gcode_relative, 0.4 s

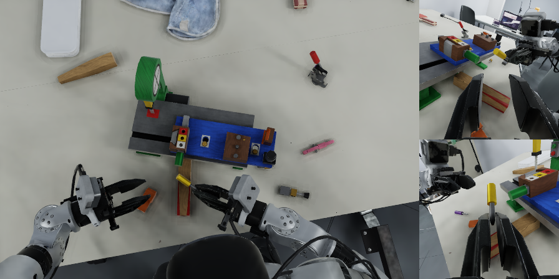R 199 2 102, 58 81 -10, 76 -58 -29, 5. L 221 108 114, 15 -99 -4, -95 -16 28, 27. Camera 81 8 926, 25 -5 -97, -21 -98 0

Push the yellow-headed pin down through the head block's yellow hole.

T1 G91 G1 X-0.1 Y-0.6 Z1.4 A0.0 B0.0 C0.0 S0.0
T2 G91 G1 X-7.5 Y-19.9 Z-4.7 A-15.7 B22.8 C0.7 S27.7
